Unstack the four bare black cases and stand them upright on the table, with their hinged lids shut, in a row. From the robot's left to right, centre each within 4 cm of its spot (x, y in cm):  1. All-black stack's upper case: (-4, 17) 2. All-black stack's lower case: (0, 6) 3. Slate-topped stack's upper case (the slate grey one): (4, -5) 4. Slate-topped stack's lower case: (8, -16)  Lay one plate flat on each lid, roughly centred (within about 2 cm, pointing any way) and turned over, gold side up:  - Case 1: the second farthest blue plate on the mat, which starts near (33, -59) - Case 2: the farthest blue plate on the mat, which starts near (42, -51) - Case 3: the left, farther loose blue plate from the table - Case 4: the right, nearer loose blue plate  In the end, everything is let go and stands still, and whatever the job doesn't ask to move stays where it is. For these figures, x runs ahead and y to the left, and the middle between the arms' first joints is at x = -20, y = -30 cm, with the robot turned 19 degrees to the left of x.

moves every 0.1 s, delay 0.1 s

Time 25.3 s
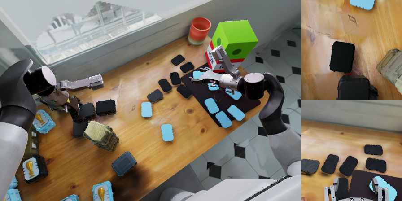C564 R552664363443557560573501568071e625650256 L426666314513599504534500406062e430576236

L481498476500495500490
L474497471500493501490
L484498481500496501490
L487499480500497500490e488501477
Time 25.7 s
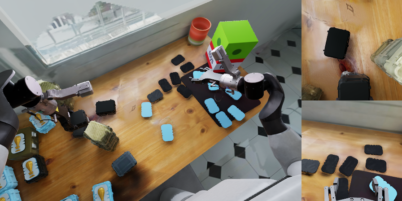C564 R552664363443557560573501568071e625650256 L419665305513599505541499409062e425574227

L486499472500496500490e485502469
L484499467501495500490
L490499479
L494500477500498500490
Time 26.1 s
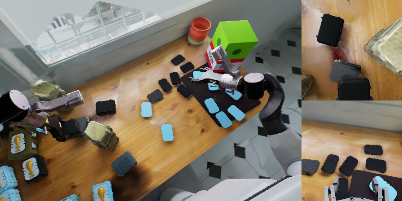C564 R552664363443557560573501568071e625650256 L414665295512599506545500411062e420573216

L497501470
L496501464500498500490
L498501476e493506472
L500503477e494510472
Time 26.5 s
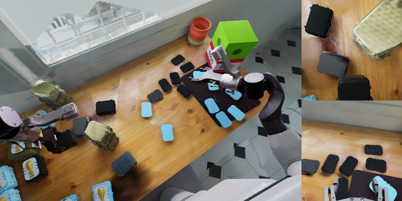C564 R552664363443557560573501568071e625650256 L412665282512599506548500412062e417574203

L505505470
L505506463
L503503476
L501506477500499500490
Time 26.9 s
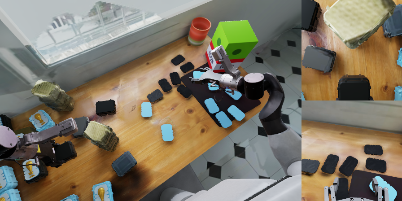C564 R552664363443557560573501568071e625650256 L414667270513599506548500412062e416577190

L500509470
L501511464e502520461
L502507477e502517473
L501511479
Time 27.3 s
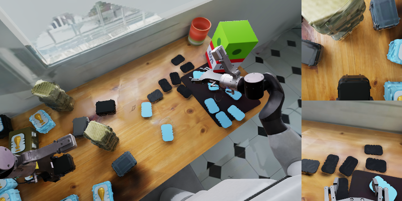C564 R552664363443557560573501568071e625650256 L414670259512599506548500413062e416582179

L498516473500499500490
L499521467
L500513479
L500518487
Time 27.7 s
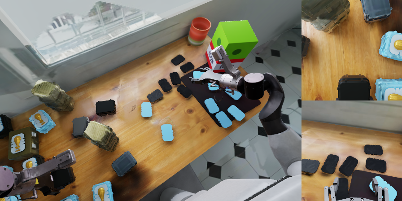C564 R552664363443557560573501568071e625650256 L413675250512599507549500413062e418586171

L498526488500499500490
L499527489
L499521494
L500511498499500500514
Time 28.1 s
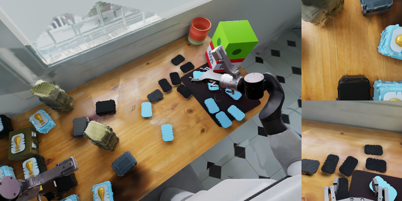C564 R552664363443557560573501568071e625650256 L413684246512599507550500414062e418588169

L500504499499500500510
L499501500500500500508e500505499
L499502500e500505498
L499503498
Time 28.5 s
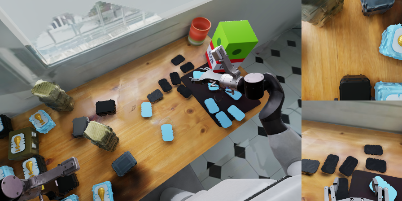C564 R552664363443557560573501568071e625650256 L413685247512599507550500413070e418588170

L498502498
L498501498
L498501498
L499501499
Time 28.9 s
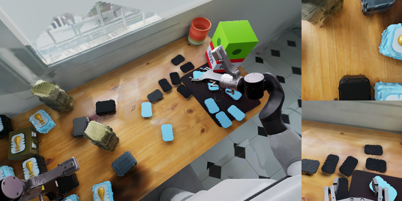C564 R552664363443557560573501568071e625650256 L413685246513599507550500414070e418589169

L499488501
L500474503500502500500
L502464520502503500500
L503460533502503500500
L502468537502504500500
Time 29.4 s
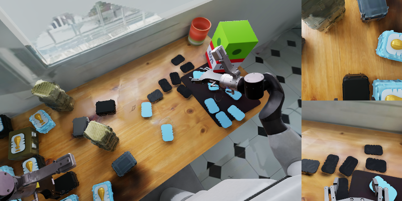C564 R552664363443557560573501568071e625650256 L414672252514599507548499412070e418587172

L501477536502503500500
L502482533
L500489521
L500492521501502501500
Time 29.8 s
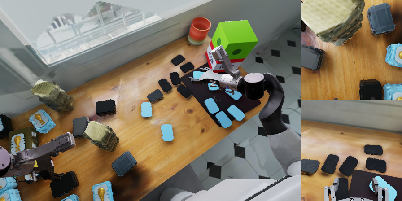C564 R552664363443557560573501568071e625650256 L415664264515599509545501411070e415583182

L501491528501502500500
L502488536501503500500
L500494523e500487525
L501496522e502487526
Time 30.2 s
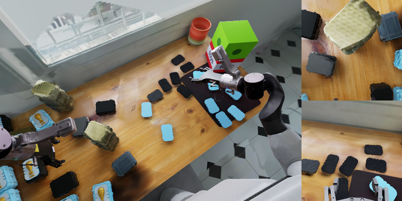C564 R552664363443557560573501568071e625650256 L417661275516598509543502410070e415580192

L499495529500502500500
L502493537501503500500
L501497523
L503500523499502500500
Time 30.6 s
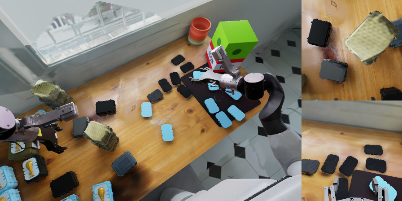C564 R552664363443557560573501568071e625650256 L417658286516598510541502409070e416576202

L505501530499503499500e508493535
L508500536500504500500e511493540
L502500522
L506504522500502500500
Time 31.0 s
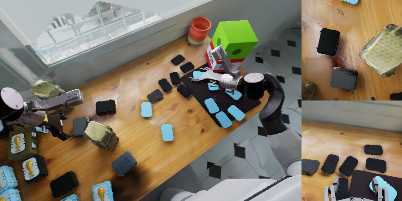C564 R552664363443557560573501568071e625650256 L419658297518598509538502407070e419575215

L510507528500503499500
L514507534500504499500
L509505521e513498525
L511508519500503499500e514499524
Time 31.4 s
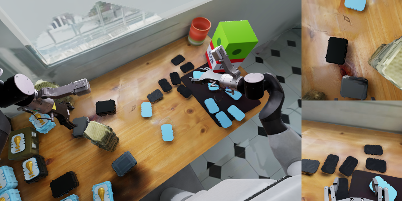C564 R552664363443557560573501568071e625650256 L424659307520598509534501406070e423576226

L512511524500505500500
L519514529499506499500
L513510517499503499500
L514511516500503499500
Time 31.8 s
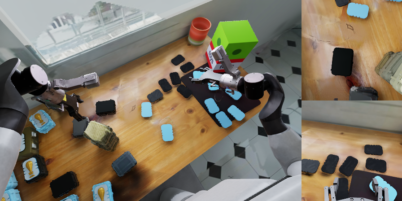C564 R552664363443557560573501568071e625650256 L429663316522597507528500404070e429578236

L517513519500504499500
L521514519500505499500
L516512516500504499500
L508507509e513503514
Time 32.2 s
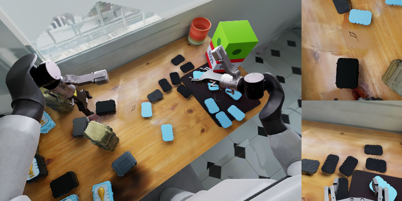C564 R552664363443557560573501568071e625650256 L436667324524597506523500403070e435583244

L508508506500502500500e512502511
L503508506500503501500
L507507507
L506507505499502500500
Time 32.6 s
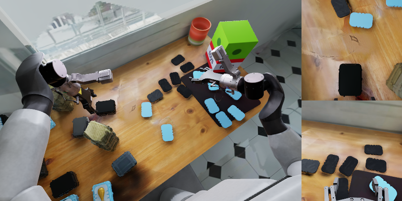C564 R552664363443557560573501568071e625650256 L439670326525597505520500402070e439585248

L506506505
L506506505
L506506504500502499500
L505505504
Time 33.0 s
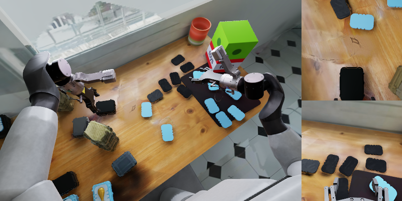C564 R552664363443557560573501568071e625650256 L441671328525597504518500402070e442587250

L504505503
L503503502
L501501501
hold
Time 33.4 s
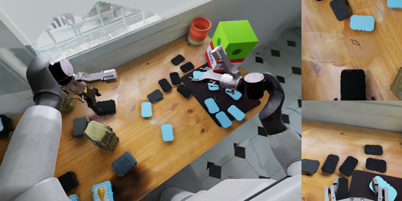C564 R552664363443557560573501568071e625650256 L442672329526597504517499401070e443589251

hold
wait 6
L503509500
L505518501
L506524501
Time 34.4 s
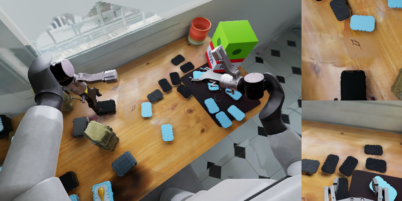C564 R552664363443557560573501568071e625650256 L443676329526596504517500401070e444590252

L504524501
L503520500
L502516500
L501511500
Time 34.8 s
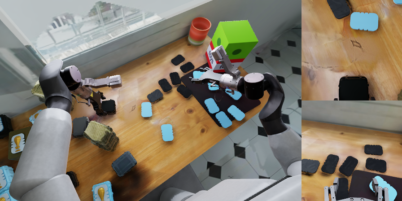C564 R552664363443557560573501568071e625650256 L445683329526596504517499401070e446595253

L501508500
L500505501
L499503501
L499501500500501501469
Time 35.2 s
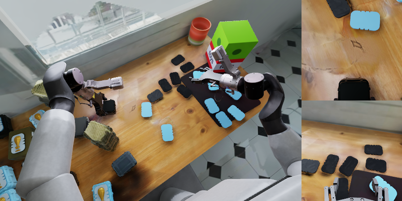C564 R552664363443557560573501568071e625650256 L446686330526596504517499401070e447597254

L498501499500501501469
L499500500500500501478
L499501500500500501478
L499501500500500500478
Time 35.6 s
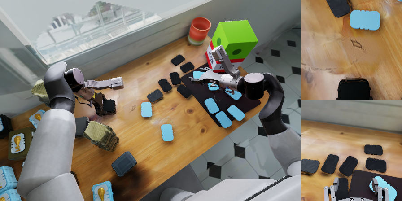C564 R552664363443557560573501568071e625650256 L446686330526597504517499401062e447597254

hold
hold
L499495499
L499490499
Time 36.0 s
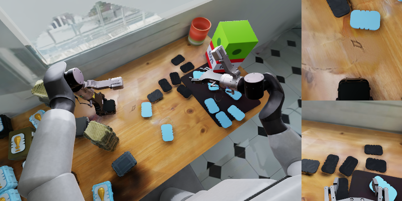C564 R552664363443557560573501568071e625650256 L446685329526596504516499401062e447596254

L497482500
L496478500
L497485501
L498494501
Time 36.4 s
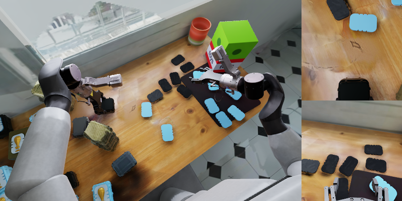C564 R552664363443557560573501568071e625650256 L445679330526597504516500401062e445593253

hold
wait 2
L496489498
L493480495500498500490
L483476489501496500490
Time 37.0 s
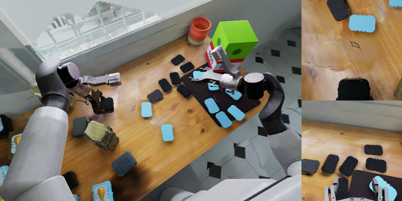C564 R552664363443557560573501568071e625650256 L444676328526597504518499402062e442589250

L477479483501496500490
L473480480501495501490
L483487487500496501490
L482490485500497500490
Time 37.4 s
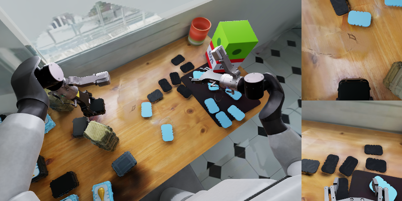C564 R552664363443557560573501568071e625650256 L435668322525597506524500403062e434582243

Re506496502 L479492478500496500490
Re507495502 L472490474500495501490
L481492483500497500490
L484494481500497500490
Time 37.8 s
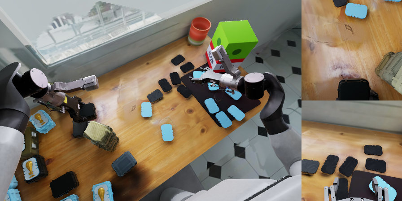C564 R552664363443556560573501568071e626649257 L428665315525597507528500404062e429578235

L482494473500496500490
L477493469500495501490
L484495479501497501490
L490496477501497500490
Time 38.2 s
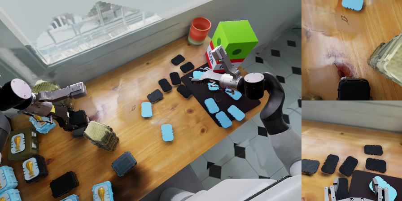C564 R552664363443557560573501568071e627649257 L420663304524597509534500406062e423575224

Re506496502 L491497470500496500490
Re506495502 L488496465500496500490
L492497476e490502471
L497498475500497500490e490505469
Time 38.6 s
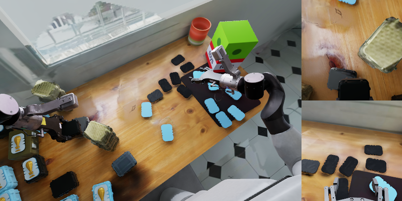C564 R552664363443557560573501568071e628648257 L417662293524597509537500407062e419573214

L503499469500497499490
L503499464501497500490
L502499475
L509500476500498500490
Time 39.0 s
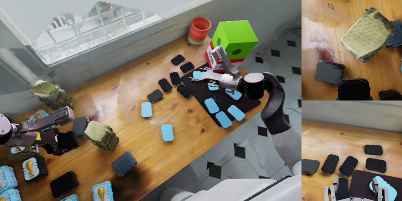C564 R552664363443557560573501568071e628648257 L417662281524597510541500409062e416574200

Re506495502 L514501473500497500490
Re507495502 L518502469e498515459
L513501479501498500490e499515470
L519504483
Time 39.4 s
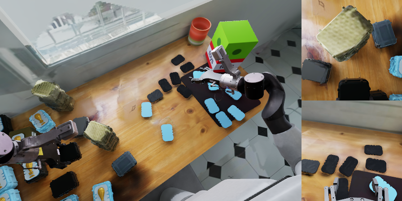C564 R552664363443557560573501568071e629647258 L422663270523597511545499411062e416578186

L525508481501498500490
L529509478
L520506485500499500490
L518514490
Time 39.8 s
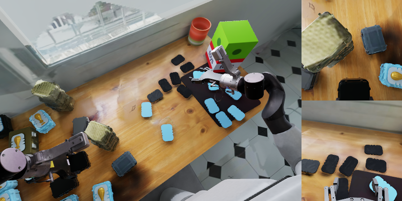C564 R552664363443557560573501568071e630646258 L432666262523597512547499412062e416582178

Re505496502 L519523491501498500490
Re506495502 L523529487
L515518491
L508521495499499500490e499511501
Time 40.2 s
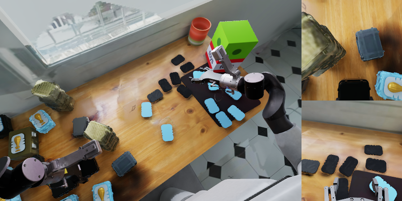C564 R552664363443557560573501568071e631645258 L438674259523597513548500412062e416584177

L505530498e498512505
L505530496
L502522497
L501511499500500500514
